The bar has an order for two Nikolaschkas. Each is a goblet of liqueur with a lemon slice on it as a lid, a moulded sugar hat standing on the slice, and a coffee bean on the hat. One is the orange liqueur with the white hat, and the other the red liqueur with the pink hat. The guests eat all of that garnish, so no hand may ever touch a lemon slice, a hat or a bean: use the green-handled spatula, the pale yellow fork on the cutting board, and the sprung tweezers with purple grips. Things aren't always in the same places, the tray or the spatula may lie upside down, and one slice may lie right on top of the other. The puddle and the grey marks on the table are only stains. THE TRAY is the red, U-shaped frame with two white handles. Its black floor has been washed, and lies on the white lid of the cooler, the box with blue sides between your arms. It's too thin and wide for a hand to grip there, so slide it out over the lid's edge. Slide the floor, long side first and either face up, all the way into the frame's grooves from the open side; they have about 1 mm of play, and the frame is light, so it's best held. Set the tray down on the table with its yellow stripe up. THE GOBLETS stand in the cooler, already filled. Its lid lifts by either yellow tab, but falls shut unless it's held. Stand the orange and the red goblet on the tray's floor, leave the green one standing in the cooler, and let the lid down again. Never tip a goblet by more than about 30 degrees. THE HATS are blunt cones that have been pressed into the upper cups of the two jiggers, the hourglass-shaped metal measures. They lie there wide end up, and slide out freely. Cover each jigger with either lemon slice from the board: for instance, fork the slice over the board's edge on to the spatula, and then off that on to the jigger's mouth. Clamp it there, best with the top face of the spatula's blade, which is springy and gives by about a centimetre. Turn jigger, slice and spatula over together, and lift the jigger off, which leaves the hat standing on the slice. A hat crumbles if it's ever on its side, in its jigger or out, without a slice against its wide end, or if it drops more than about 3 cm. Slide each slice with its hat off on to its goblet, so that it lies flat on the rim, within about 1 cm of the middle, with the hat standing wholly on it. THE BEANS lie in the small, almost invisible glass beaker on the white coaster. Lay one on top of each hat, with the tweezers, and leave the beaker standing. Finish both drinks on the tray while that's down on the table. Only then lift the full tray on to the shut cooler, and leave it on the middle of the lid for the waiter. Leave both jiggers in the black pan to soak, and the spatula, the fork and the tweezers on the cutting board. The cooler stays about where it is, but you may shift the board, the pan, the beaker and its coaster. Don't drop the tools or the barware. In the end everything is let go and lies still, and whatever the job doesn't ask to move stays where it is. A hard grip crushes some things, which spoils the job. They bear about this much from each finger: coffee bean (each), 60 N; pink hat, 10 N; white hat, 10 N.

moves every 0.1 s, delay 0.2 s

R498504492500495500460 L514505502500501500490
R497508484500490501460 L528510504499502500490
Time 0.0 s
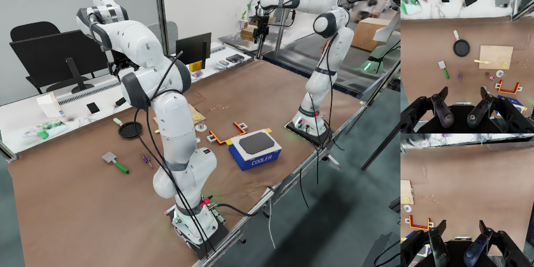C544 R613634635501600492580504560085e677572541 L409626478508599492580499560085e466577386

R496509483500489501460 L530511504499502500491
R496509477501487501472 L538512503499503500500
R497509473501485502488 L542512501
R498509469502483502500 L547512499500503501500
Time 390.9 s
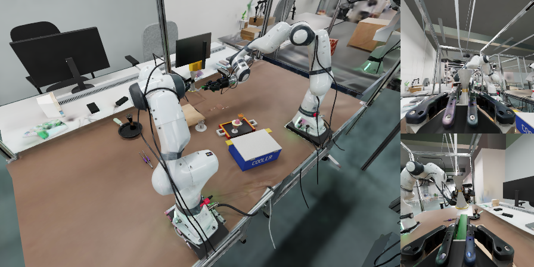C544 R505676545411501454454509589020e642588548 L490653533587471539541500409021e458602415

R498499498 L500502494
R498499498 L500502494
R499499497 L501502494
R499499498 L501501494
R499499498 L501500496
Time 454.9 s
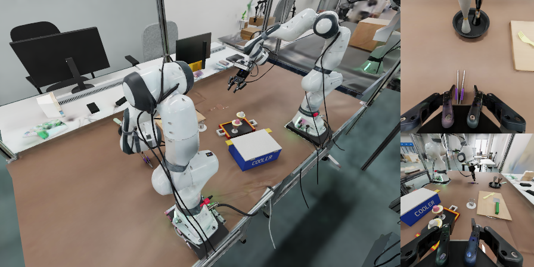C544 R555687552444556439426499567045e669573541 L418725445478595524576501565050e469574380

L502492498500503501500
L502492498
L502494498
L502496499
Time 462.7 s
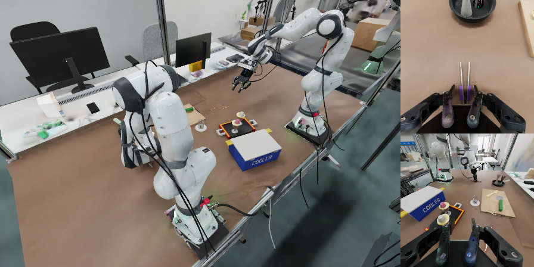C544 R563687552446557438424500566045e672572535 L417739439481595525580500560050e457581389

hold
hold
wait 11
L501500499500500499477
L501500499500500499477
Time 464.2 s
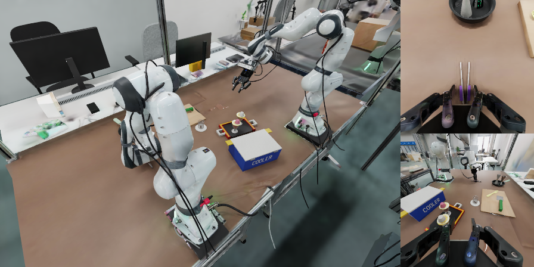C544 R563687552446557438424500565045e672572535 L417739439481595525580500560050e457581389

L501500499500500500478
L501500497499500499493
L503498496
L503498496
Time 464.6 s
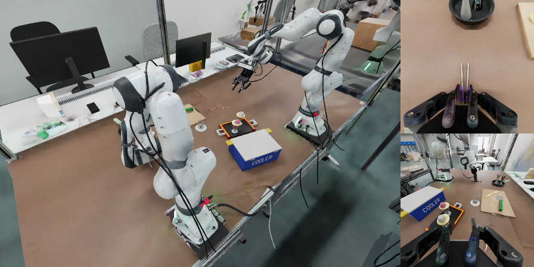C544 R563687552446557438424500565045e672572535 L416738440481594526580500560027e457581389

L503498496
L503498496
L503498496
L503498496
L503498496
L503498496
L503498497
L502498498
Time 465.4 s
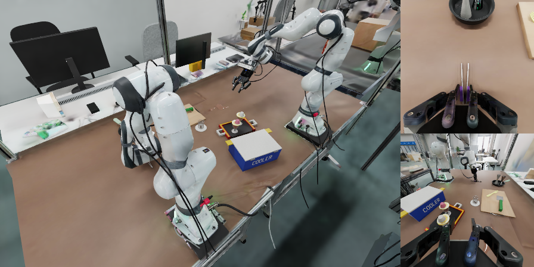C544 R563687552446557438424500565045e672572535 L417739439481595526580500560027e457581389

L501498500
L499490504500504500500
L497483507500507500500
L493483510500512500500
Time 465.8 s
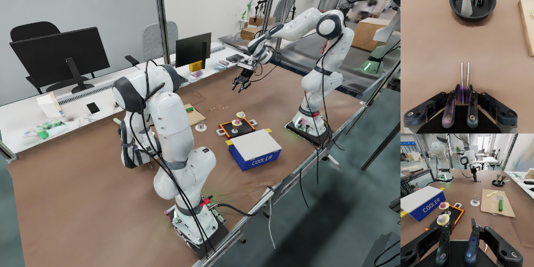C544 R563687552446557438424500565045e672572535 L418739438482595524581500559027e457580386

L488484513501514501500
L484488515501515502500
L483493517501515502500
L485497519501516501500
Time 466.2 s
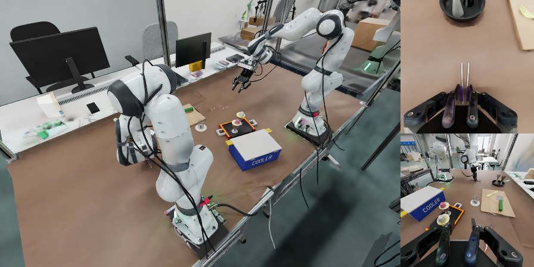C544 R563687552446557438424500565045e672572535 L418735438486596525588500548027e456578380

L486498521502516501500
L486500522503516500500
L487502523503515499500
L488504526503516499500
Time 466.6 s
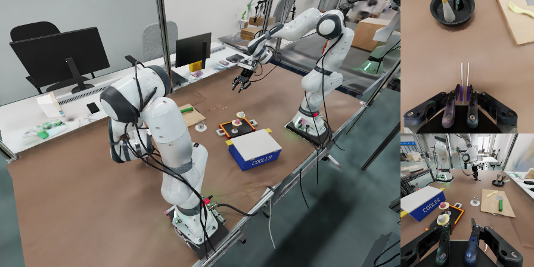C544 R563687552446557438424500565045e672572535 L415733439489596525594502534027e452578374

L488504529504517498500
L487504532505520498500
L486504534506522498500
L484503535507523498500
